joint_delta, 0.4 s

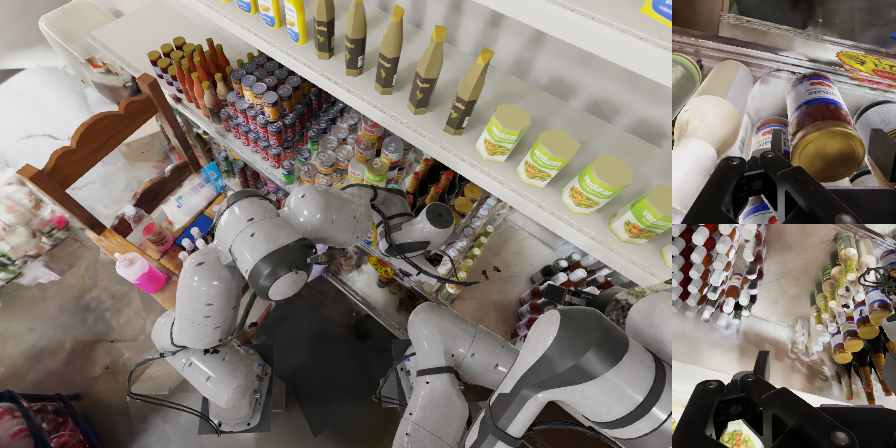R joints -33 -90 -15 -138 -11 76 -22, 38 -431 664, 42 -22 -88, 38 93 -5, 89. L joints -39 27 -23 -114 24 142 -48, 309 -265 226, 11 -4 -99, 52 85 2, 71. Camera -127 13 1275, 48 -3 -88, -4 -100 1

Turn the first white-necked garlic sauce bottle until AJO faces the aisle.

L509454486469473495513499
